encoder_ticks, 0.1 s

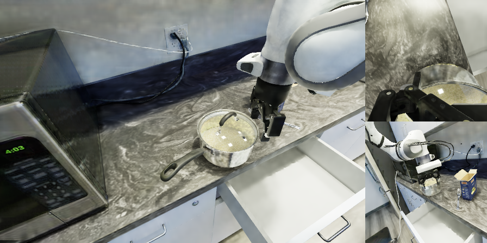R joints 0 13 12 -122 -3 136 -51, 562 125 91, 1 2 -100, -90 44 0, 88. Camera 323 458 466, 69 -29 -67, -45 -89 -8
2052,2198,2184,665,2017,3592,1465,88

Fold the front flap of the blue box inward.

2058,2228,2179,689,1996,3588,1481,88
